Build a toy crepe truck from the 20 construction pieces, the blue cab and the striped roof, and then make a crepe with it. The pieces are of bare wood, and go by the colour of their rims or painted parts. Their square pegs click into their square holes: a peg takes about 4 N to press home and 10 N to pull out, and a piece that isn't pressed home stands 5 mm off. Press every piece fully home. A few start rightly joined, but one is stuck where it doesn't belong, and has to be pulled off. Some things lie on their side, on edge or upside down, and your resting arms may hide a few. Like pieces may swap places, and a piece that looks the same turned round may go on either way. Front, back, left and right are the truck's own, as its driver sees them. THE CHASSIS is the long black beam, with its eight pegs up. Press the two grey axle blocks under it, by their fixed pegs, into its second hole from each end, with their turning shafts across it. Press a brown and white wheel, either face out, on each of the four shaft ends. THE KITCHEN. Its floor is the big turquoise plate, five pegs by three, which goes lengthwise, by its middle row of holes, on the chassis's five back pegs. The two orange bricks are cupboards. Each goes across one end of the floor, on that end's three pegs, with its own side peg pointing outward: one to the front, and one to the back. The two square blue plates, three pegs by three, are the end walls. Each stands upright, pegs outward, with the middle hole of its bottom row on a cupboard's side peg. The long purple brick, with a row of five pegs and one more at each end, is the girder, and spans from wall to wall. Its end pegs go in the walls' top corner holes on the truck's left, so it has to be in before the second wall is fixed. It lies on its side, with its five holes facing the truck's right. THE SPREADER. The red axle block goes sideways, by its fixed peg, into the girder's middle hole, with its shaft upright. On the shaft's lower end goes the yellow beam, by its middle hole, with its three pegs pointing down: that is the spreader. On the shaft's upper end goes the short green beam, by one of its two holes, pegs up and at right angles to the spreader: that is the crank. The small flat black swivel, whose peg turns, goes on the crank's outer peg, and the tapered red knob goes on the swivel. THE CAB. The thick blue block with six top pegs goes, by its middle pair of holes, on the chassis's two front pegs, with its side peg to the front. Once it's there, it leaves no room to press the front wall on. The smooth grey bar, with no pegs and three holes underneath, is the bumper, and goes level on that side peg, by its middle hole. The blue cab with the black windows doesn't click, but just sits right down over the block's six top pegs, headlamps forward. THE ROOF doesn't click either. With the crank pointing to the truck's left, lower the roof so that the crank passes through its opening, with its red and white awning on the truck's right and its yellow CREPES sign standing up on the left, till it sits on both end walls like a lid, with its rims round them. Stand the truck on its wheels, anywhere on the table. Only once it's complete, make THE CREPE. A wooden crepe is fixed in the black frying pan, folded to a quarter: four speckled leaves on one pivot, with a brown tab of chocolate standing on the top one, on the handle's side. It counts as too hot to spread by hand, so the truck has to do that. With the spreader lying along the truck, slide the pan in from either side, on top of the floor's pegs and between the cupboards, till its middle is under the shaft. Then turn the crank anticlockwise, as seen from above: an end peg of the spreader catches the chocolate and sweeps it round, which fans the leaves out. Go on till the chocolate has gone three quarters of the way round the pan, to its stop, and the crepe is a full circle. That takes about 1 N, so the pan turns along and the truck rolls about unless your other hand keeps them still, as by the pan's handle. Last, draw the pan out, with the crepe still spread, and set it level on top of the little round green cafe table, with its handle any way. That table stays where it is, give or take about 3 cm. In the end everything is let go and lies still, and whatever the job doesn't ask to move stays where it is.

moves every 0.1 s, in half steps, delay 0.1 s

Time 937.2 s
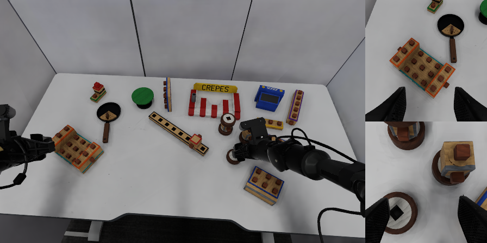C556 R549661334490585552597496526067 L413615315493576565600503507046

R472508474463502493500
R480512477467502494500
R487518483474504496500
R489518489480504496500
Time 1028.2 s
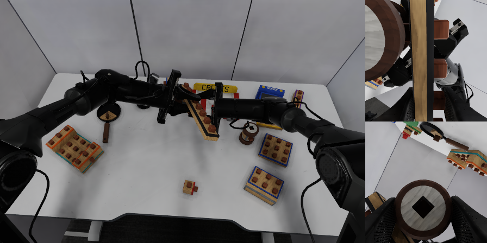C556 R504632351409530528490550414051 L511618342591540510533414538027

L494504500
L494504502
L494504502
L496504502
L496504500
L496504500
L498504500
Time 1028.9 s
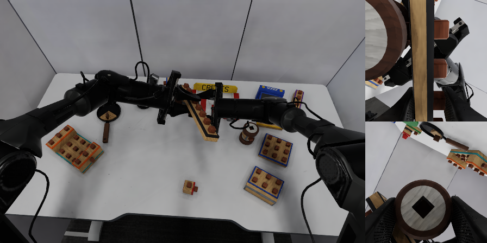C556 R504632351409530528490550414051 L511618341591539510533413538027

L498504500
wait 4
L502496504
L505488508
L507482516
L510476523
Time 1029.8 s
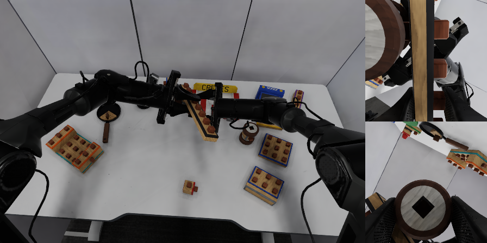C556 R504632351409530527490550414051 L511617342592539509533413537027

L509482533
L505490538
L502496532
L500502528
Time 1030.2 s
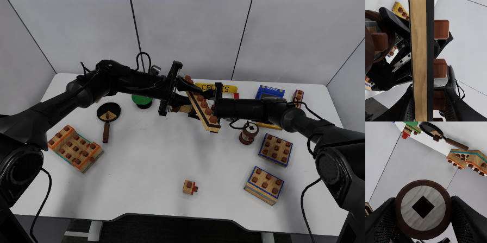C556 R504632351409530527490550414051 L512614346592539509533413537027

L500502524
L500502524
L500502522
L500504522
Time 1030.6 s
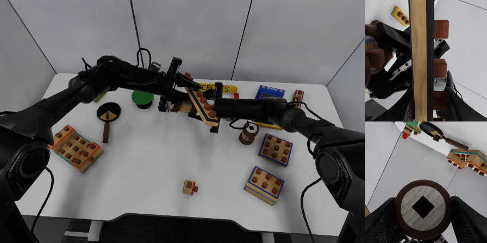C556 R504632351409530527490550414051 L512614349592539509533414538027

L500504522
L500504522
L499502516
L501500512
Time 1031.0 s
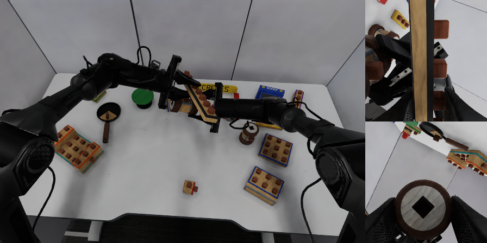C556 R504632351409530527490550414051 L511615352592539509533414538027

L503500508
L502500506
L502500506
L502500506
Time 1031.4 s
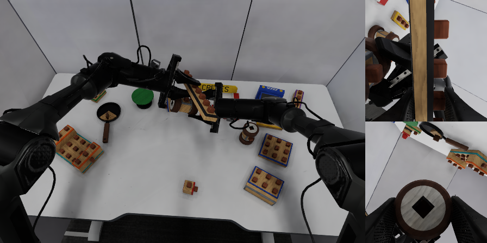C556 R504632351409530527490550414051 L511615352592539509533414538027

L502500504
hold
hold
hold
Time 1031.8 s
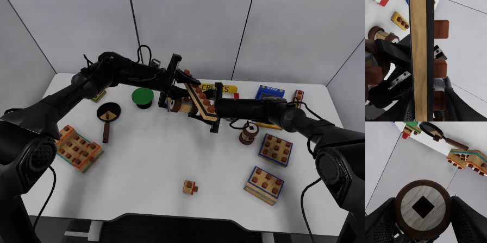C556 R504632351409530527490550414051 L512615353591539509533414538027

L500500494502500498490
L501500486
L502498476
L504492470
L507486461506502498490
L509486459506502496490
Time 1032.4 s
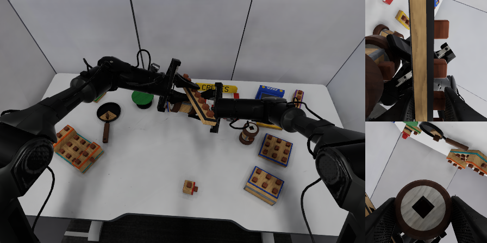C556 R504632351409530527490550414051 L511617350591540509534414539027

L507488465506502496490
L504492472506500496490
L502494476
L502496478
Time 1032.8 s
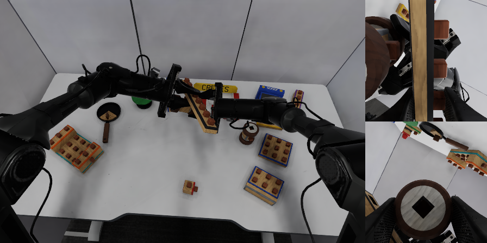C556 R504632351409530527490550414051 L511617345592539509534413537027

L505494482
L503496482
L501498482
L501500484
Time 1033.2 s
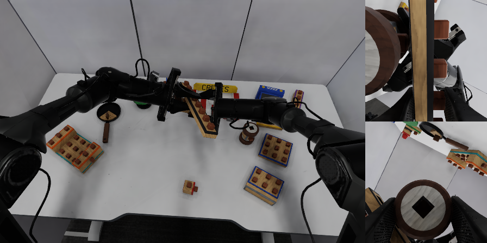C556 R504632351409530527490550414051 L511618343592539509533413537027

L503496488
L503492490
L503492490
L503492492
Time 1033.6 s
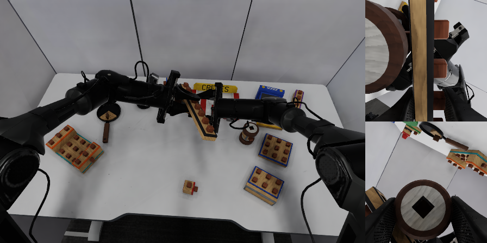C556 R504632351409530527490550414051 L511619343592539509533413536027

L503492492
L503492492
L503492492
L504494496
L502496498
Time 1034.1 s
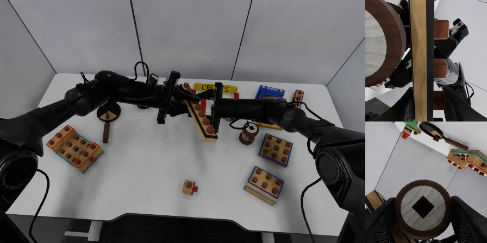C556 R504632351409530527490550414051 L511618342592538509533413536027

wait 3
L500500498
L500502496
hold
hold
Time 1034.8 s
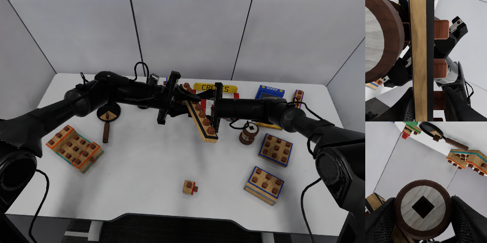C556 R504632351409530527490550414051 L511618341592538509532412536027

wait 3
L502502500
hold
L500502500
L496504500
L494508500
L494506500
L494504502
